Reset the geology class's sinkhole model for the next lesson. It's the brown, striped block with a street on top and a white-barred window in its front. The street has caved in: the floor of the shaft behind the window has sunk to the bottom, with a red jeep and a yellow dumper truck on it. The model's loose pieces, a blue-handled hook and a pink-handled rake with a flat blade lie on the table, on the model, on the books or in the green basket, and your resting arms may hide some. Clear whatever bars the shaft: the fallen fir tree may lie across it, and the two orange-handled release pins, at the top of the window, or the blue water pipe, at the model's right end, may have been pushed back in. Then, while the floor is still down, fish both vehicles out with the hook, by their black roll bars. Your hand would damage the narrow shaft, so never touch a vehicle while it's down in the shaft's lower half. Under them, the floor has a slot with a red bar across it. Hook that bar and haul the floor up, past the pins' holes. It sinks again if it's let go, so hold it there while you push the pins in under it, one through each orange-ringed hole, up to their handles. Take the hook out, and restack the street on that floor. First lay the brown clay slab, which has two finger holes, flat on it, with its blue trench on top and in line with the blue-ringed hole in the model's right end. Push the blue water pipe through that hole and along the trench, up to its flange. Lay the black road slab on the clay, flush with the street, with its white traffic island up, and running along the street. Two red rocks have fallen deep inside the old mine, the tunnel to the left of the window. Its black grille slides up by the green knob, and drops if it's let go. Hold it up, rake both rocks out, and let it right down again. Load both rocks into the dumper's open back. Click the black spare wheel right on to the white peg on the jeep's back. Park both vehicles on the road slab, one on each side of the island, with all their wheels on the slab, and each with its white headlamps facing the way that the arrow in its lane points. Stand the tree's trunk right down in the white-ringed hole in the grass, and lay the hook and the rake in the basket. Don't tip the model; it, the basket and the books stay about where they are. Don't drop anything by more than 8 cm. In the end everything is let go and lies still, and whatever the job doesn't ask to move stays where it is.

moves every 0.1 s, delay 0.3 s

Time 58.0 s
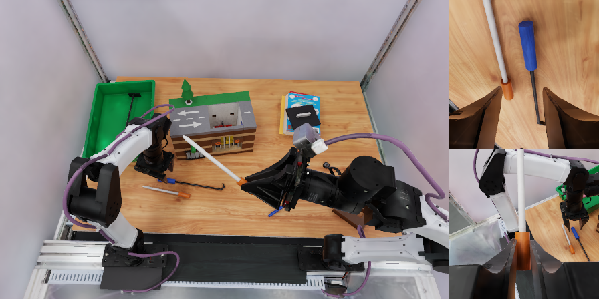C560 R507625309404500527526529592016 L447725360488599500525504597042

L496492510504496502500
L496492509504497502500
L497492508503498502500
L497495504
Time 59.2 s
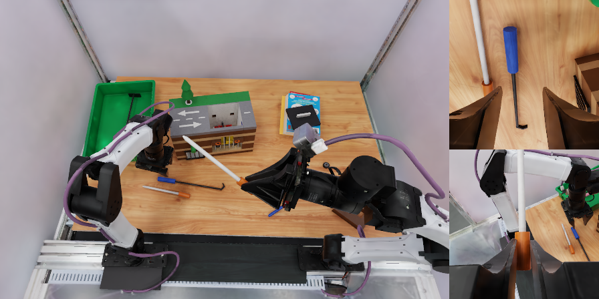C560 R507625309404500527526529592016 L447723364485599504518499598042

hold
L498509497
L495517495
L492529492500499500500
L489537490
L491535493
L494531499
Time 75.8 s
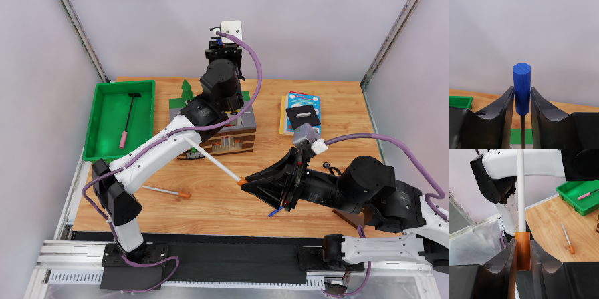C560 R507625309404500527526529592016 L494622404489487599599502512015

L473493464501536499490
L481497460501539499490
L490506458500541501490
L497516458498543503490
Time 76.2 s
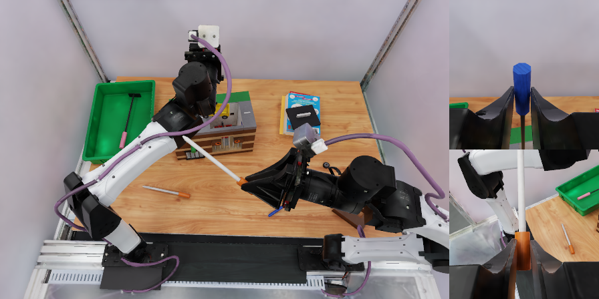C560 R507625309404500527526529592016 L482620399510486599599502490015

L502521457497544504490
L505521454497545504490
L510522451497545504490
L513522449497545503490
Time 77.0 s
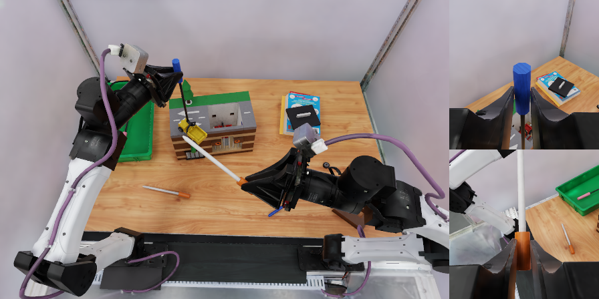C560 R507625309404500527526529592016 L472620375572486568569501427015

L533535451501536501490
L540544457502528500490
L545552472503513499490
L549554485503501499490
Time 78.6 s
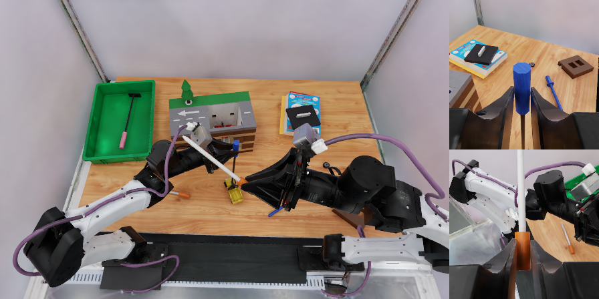C560 R507625309404500527526529592016 L507670355593490536536497407016

L496515505504496499490
L495510505503496499490
L493507510503496500490
L491508512502496500490
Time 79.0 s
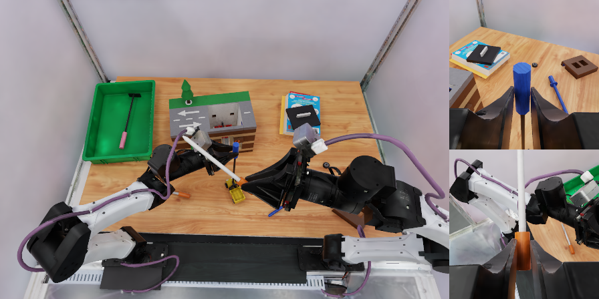C560 R507625309404500527526529592016 L507673356592488537537498407016

L489508517502496501490
L489506517502497500490
L491503514
L493499513503500499490
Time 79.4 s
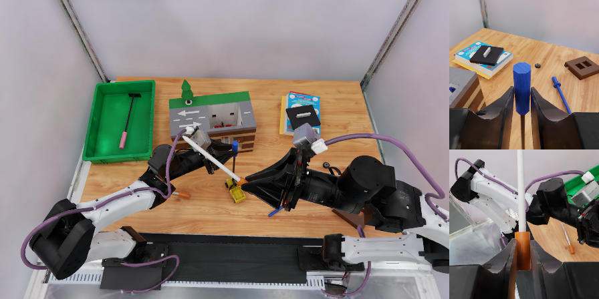C560 R507625309404500527526529592016 L505674359591488539539499408016

L496496508504500499490
L498494505504500498490
L499492501504500498490
L499493501504499498490
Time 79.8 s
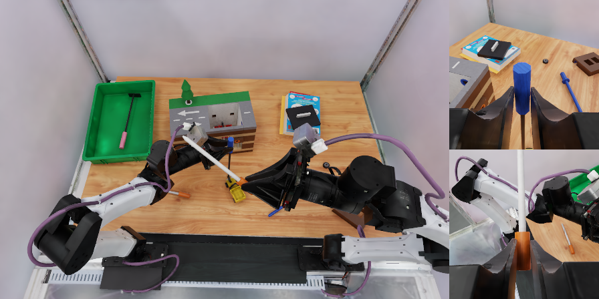C560 R507625309404500527526529592016 L503677363591490540540498408016

L499494502503499498490
L499494502503498498490
L499495502502498499490
L499497502
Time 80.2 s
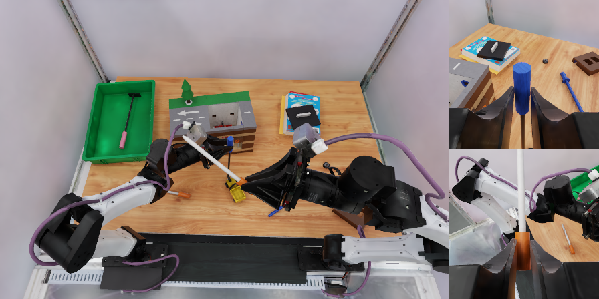C560 R507625309404500527526529592016 L503676363592489539539499408016

L499499502
L499499502
hold
hold
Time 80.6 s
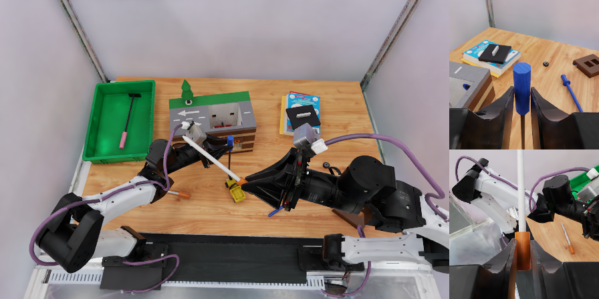C560 R507625309404500527526529592016 L503675363591487539539500408015

L499488501
L499476501
L498461503500497500490
L497452504500495500490
L493450517498485501490
L489453530495475503490
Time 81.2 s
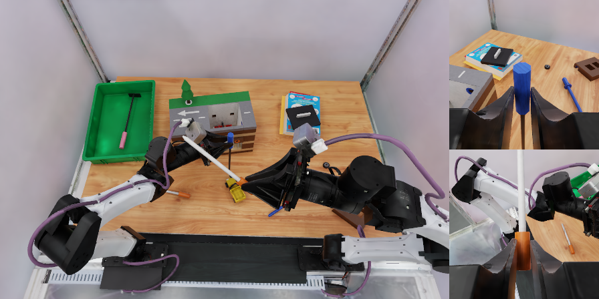C560 R507625309404500527526529592016 L503668364591485539540502408015

L487457540493467504490
L484461546491462504490
L481469552491457504490
L479478558490454505490
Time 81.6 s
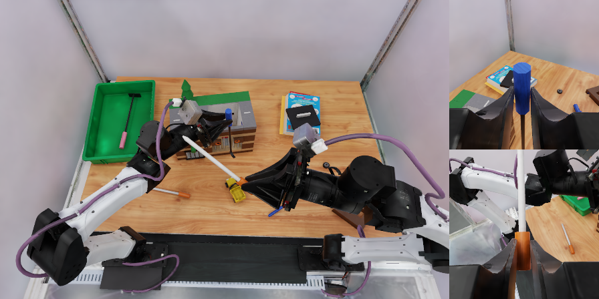C560 R507625309404500527526529592016 L501645370582479554555503417015

L477494563489450506490
L473501564490448505490
L470511563491446505490
L468517560493445504490
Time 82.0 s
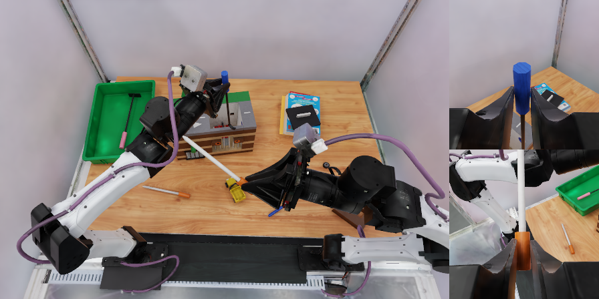C560 R507625309404500527526529592016 L498627385554479581583499445015

L471526548494452504490
L474531535496461503490
L480529516498475501490
L486521505500486500490
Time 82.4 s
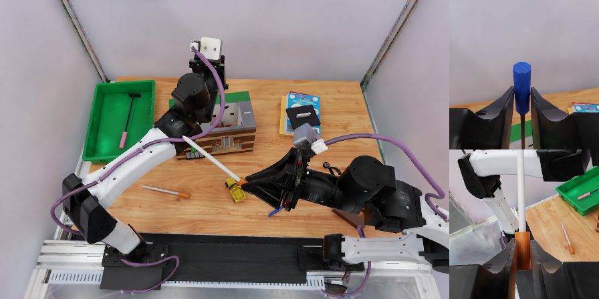C560 R507625309404500527526529592016 L492630405508486599600500492015

L492510498501493499490
L497512498500497501490
L501514499498499503490
L503515499498500504490
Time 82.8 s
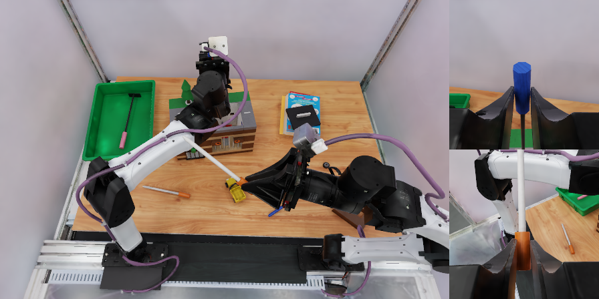C560 R507625309404500527526529592016 L487635410487486598599499513015

L504516499497501504490
L505517499497502504490
L505515499497502504490
L504509499498502503490
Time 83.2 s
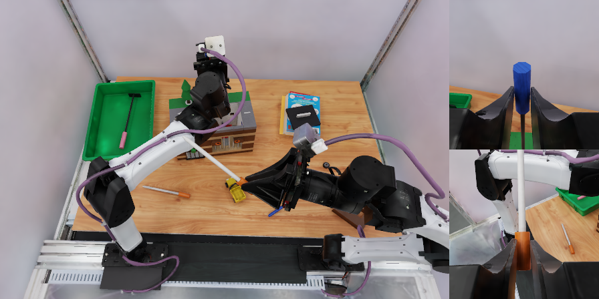C560 R507625309404500527526529592016 L486635410484485598599498516015

L503502499
hold
hold
hold
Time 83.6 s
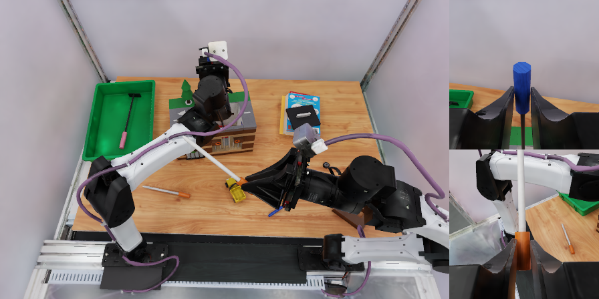C560 R507625309404500527526529592016 L487639409485487598599501515015

L501510501
L501520501
L501531502500500500490
L500531502
L500528503503499496490
L500528504503499495490
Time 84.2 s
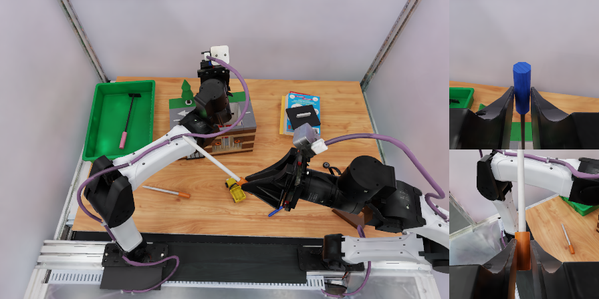C560 R507625309404500527526529592016 L487646409487490599599505514015

L501527505503499496490
L501528505503499496490
L501527505503499496490
L500524504503499496490
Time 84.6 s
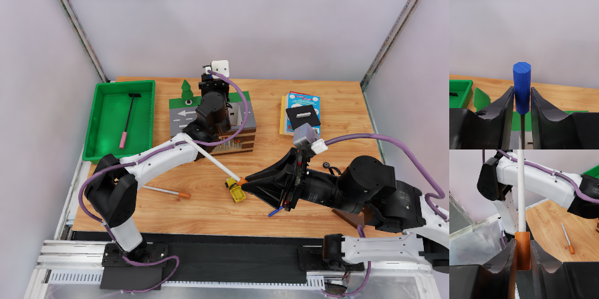C560 R507625309404500527526529592016 L487655409487490599599505514015

L500518504503499496490
L500514504503499496490
L500512504502499496490
L500512504502499497490
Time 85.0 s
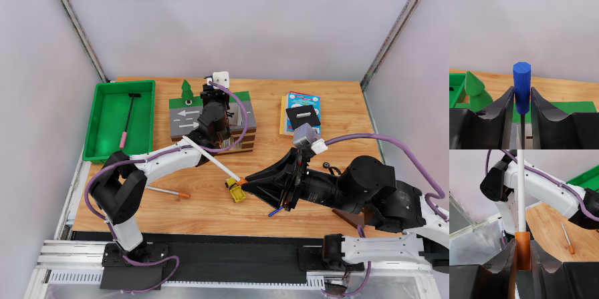C560 R507625309404500527526529592016 L487664409487490599599505514016

L500510504
L500508504
L500505503
L499504503
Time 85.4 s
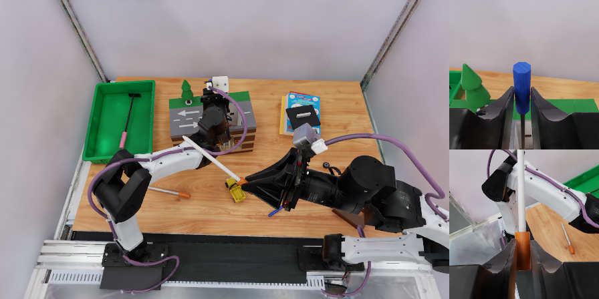C560 R507625309404500527526529592016 L487667409486489598599503514015

L499504503
L499503502
L499502501
hold
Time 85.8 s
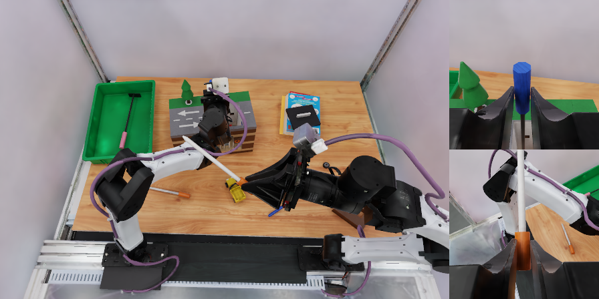C560 R507625309404500527526529592016 L488667410486488598599502514015

hold
hold
hold
L501500500
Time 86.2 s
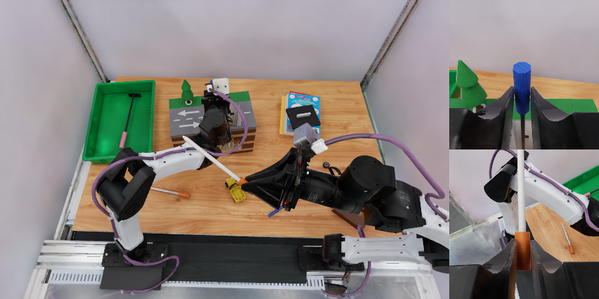C560 R507625309404500527526529592016 L488668410486488598599502514015

L504500501
L506500501
L507500502
L509495502
L511492501
L513492502
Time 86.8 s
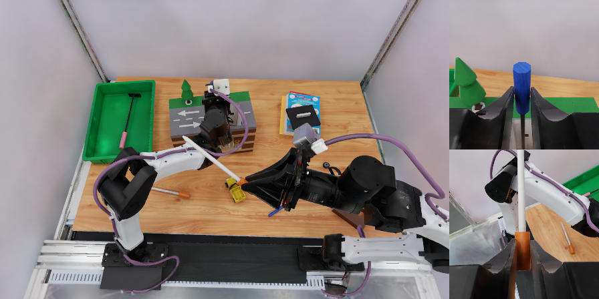C560 R507625309404500527526529592016 L488670410486489598599503515015

L514492501
L511492501
L509492500
L507488500
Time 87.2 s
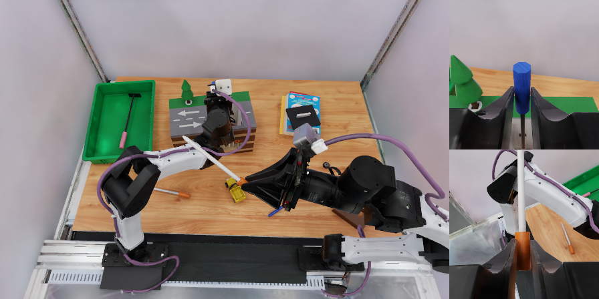C560 R507625309404500527526529592016 L490670411485488598599502515016

L506484500
L506479500
L505475500
L504471499
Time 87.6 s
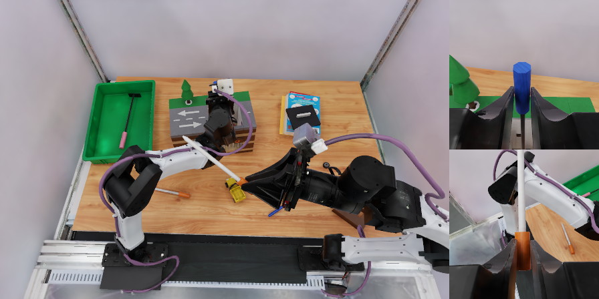C560 R507625309404500527526529592016 L491670411485488598599502515016

L503467498
L502462497
L501457496
L500452493
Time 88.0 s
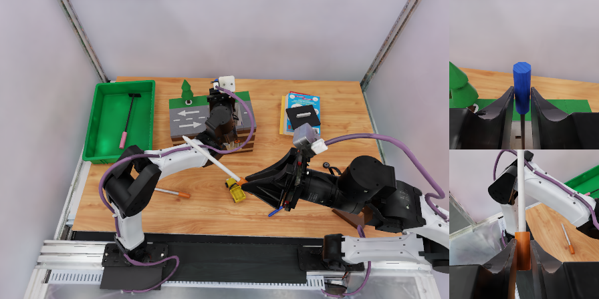C560 R507625309404500527526529592016 L491668412485489598599503515016

L499448491502500498490
L498444488502500497490
L497443487502500498490
L497444486502500498490
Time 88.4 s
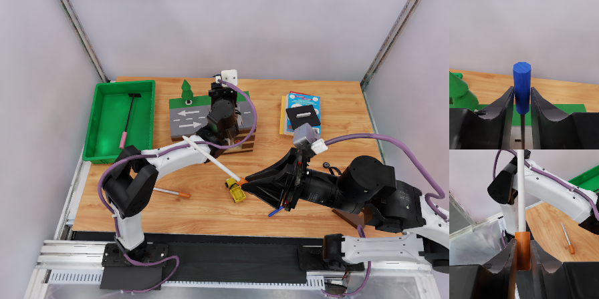C560 R507625309404500527526529592016 L493662412486490598599504515016

L496446486
L496445487
L495444488
L494441489
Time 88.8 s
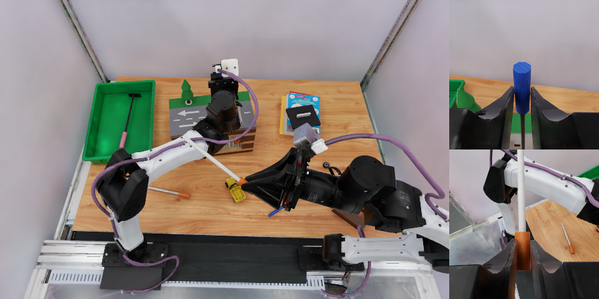C560 R507625309404500527526529592016 L493651410486489598599503514016

L493441489
L493442489
L493445489
L495454490
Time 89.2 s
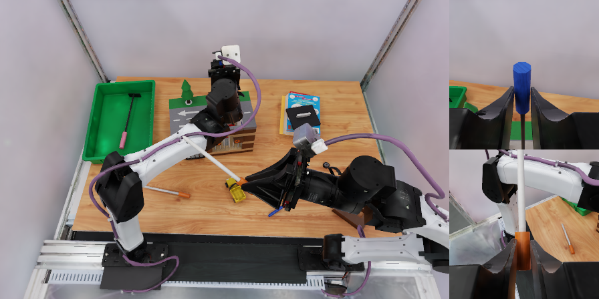C560 R507625309404500527526529592016 L494639410486488598599501515016

L496464492
L499480494498500503490
L501492497497500504490
L502499498497500504490
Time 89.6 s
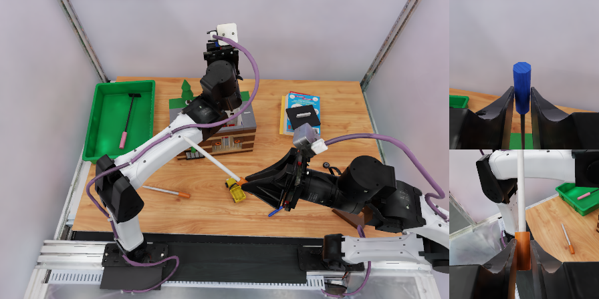C560 R507625309404500527526529592016 L492623408485486598599498515016

L501498497498500503490
L500493496
L499490495
L499490495
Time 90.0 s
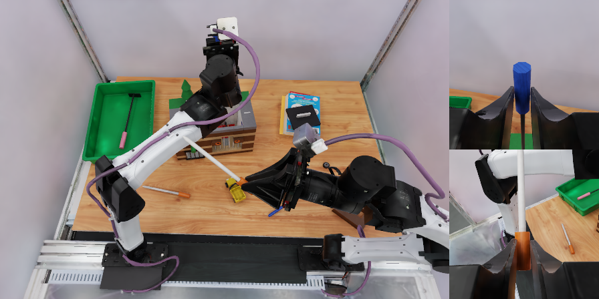C560 R507625309404500527526529592016 L492624408485488598599501515016

L499492497
L498497498
L498499499
hold
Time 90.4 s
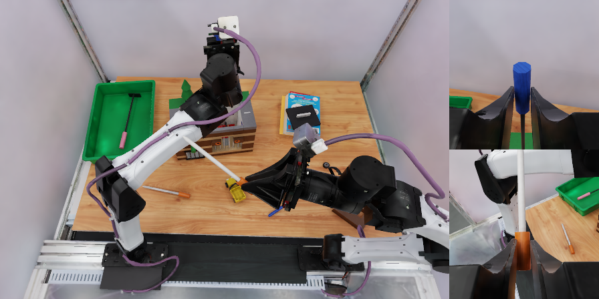C560 R507625309404500527526529592016 L493622407486488598599501514016

hold
hold
hold
L497507502
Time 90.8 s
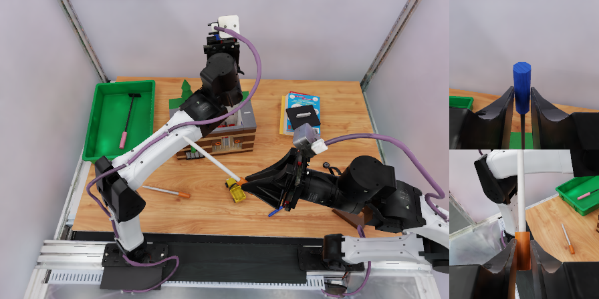C560 R507625309404500527526529592016 L492622407486488598599502515016

L495515505
L494528507
L493536508501502499490
L492532507502502497490
L493522505504502495490
L496510501505502493490
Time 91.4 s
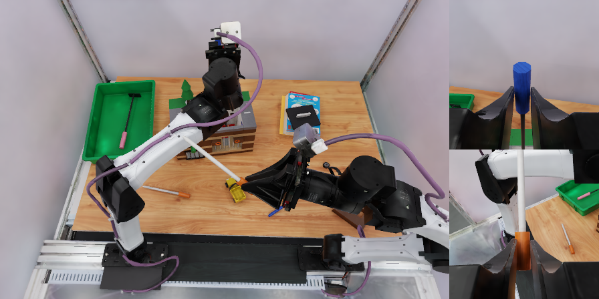C560 R507625309404500527526529592016 L493631408486491599599506515016

L498504499506503493490
L497499499505503494490
L497496499505503494490
L498493499504503495490
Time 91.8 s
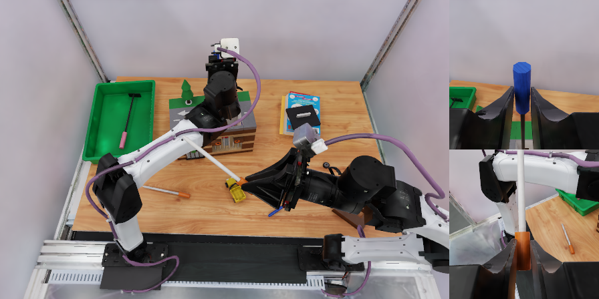C560 R507625309404500527526529592016 L491640410485492599599507516016

L497494499504503495490
L498495500503503496490
L498496500503502496490
L498497500502502497490
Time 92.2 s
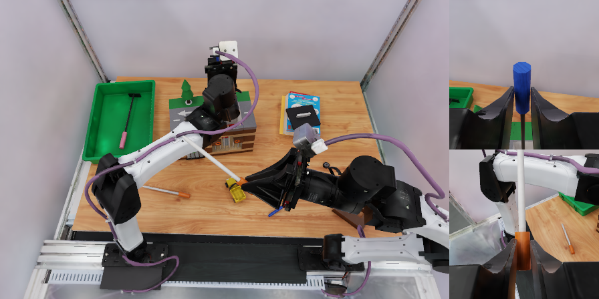C560 R507625309404500527526529592016 L491640409485490598599505515016

L499498500
hold
hold
hold
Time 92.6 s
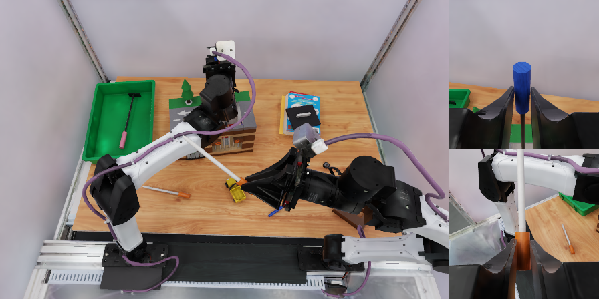C560 R507625309404500527526529592016 L491639409487488598599502514016

hold
L500502501
L499502500
hold
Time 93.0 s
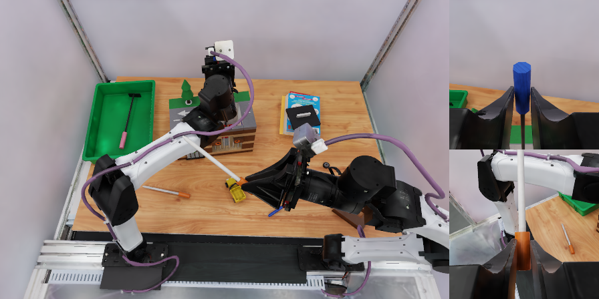C560 R507625309404500527526529592016 L491638409487488598599501513015

L500502501
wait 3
L500511501
L499521502
L499533502
L499536503
L500532503
L501530503503500498490
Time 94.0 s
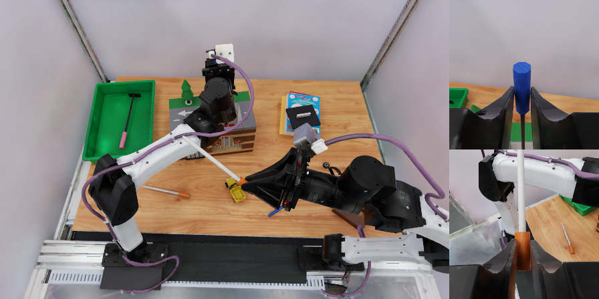C560 R507625309404500527526529592016 L490645410487490599599503513015

L502528503503500498490
L503530503502500498490
L505530504
L505531504
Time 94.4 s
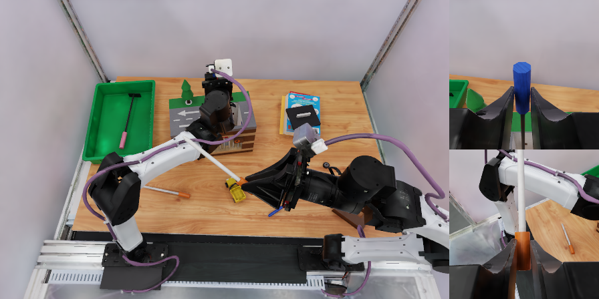C560 R507625309404500527526529592016 L489654409487489599599503514015

L505527504
L504524503
L504520503
L504519503
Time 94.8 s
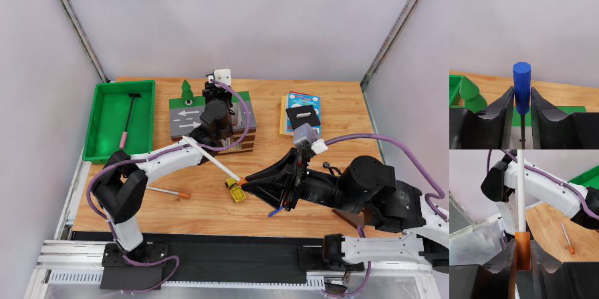C560 R507625309404500527526529592016 L489662409487489598599502514015

L504516503
L504515503
L504512503
L504512503
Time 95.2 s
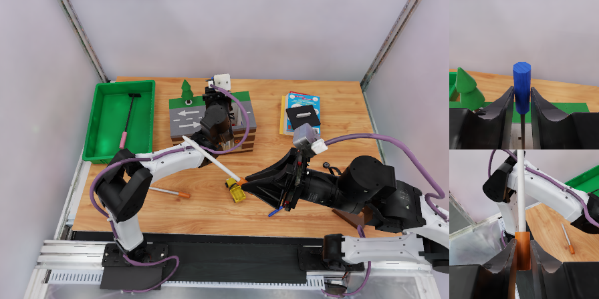C560 R507625309404500527526529592016 L489665410486488598599501514015

L504512503
L504512503
L503512503
L502508501
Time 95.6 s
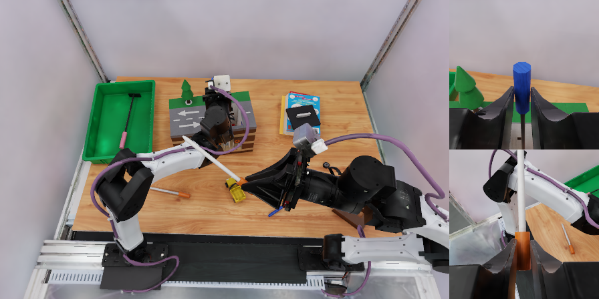C560 R507625309404500527526529592016 L489665410486487598599500514015

L501502500
hold
L500498500
L500498500
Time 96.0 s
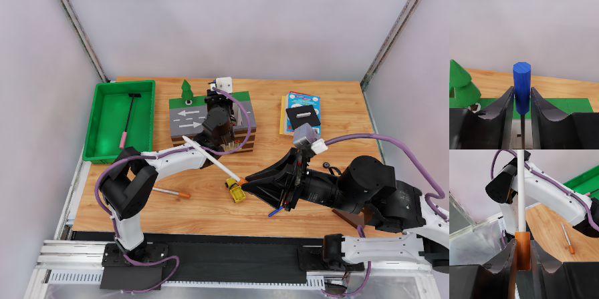C560 R507625309404500527526529592016 L490668410487489598599502514015

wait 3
L503499500
L505499501
L508499501
L510499501
L510496502
L511492502
L513491501
L513492500
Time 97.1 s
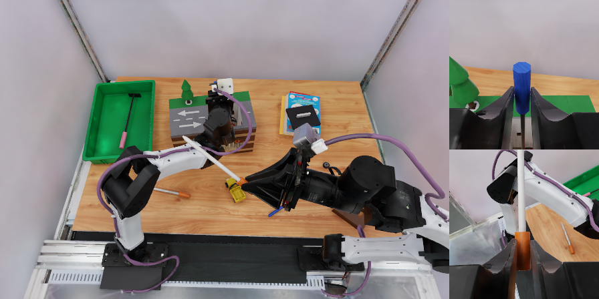C560 R507625309404500527526529592016 L491670411487490599599503514015

L512492499
L511493498502500497490
L509489498502500497490
L509484498502500497490
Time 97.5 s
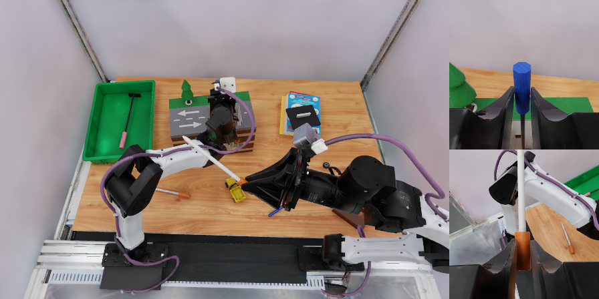C560 R507625309404500527526529592016 L492670412486489598599505514016

L509480498502501497490
L508477498501500497490
L504475498
L502472498
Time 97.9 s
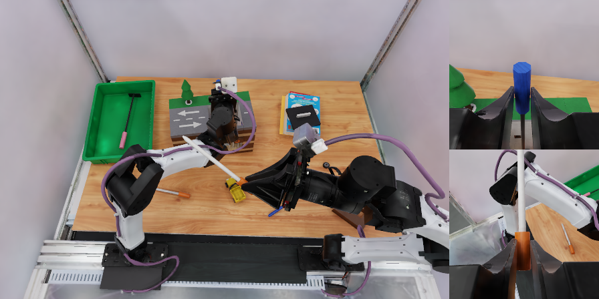C560 R507625309404500527526529592016 L493668412487488598599504514016

L501467496
L499462495
L497455492502500497490
L496450490503500496490
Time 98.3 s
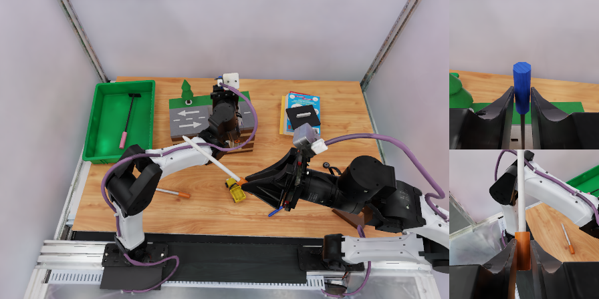C560 R507625309404500527526529592016 L494666412487490599599505514016

L495445487503500496490
L496444486503500496490
L496445485502500496490
L496446484502499497490
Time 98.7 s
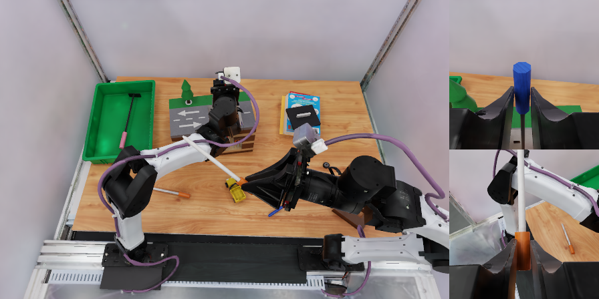C560 R507625309404500527526529592016 L494659412487490599599505513016

L496446486501499497490
L495445487501498498490
L494445489
L492445489
